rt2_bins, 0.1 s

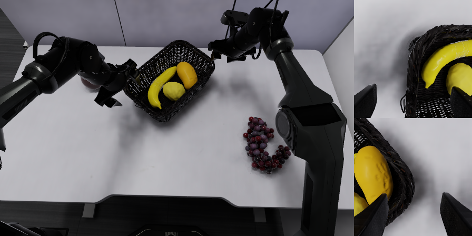R 543 -142 135, 34 29 -90, 15 -96 -25, 51. L 400 141 135, 23 -19 -95, 74 -60 30, 74. Camera 24 -22 693, 47 2 -88, 4 -100 0

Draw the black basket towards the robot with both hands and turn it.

0 128 128 128 128 128 128 127 128 128 128 128 128 128 64
